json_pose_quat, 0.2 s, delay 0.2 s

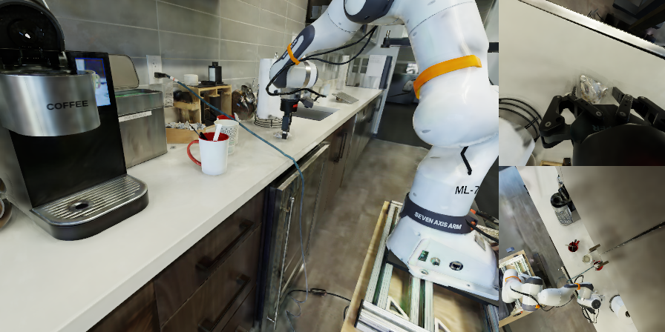R 549 -374 13, -1 0 -100, -34 94 0, 86. Camera 85 642 342, 49 -77 -40, -83 -56 6
{"arm": {"position": [0.549, -0.374, 0.013], "rotation": [0.005, 0.171, -0.985, 0.000], "gripper": 0.086}}

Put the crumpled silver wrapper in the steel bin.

{"arm": {"position": [0.553, -0.375, 0.010], "rotation": [0.003, 0.169, -0.986, -0.003], "gripper": 0.026}}
